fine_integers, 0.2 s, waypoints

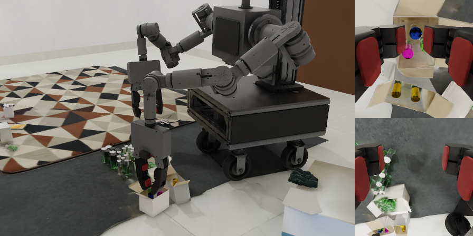R 389 -320 222, -2 22 -98, -100 -7 0, 106. L 550 280 106, 0 -3 -100, 45 -89 3, 37. Camera 941 1679 947, -32 -88 -34, -94 34 0
38897,-31962,22208,-21846,20291,2408,10600,54974,28005,10550,30275,7207,-98,3666

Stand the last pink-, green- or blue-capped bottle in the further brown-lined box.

38888,-31949,22209,-21848,20289,2413,10598,55011,28067,12225,30281,7208,-106,5522
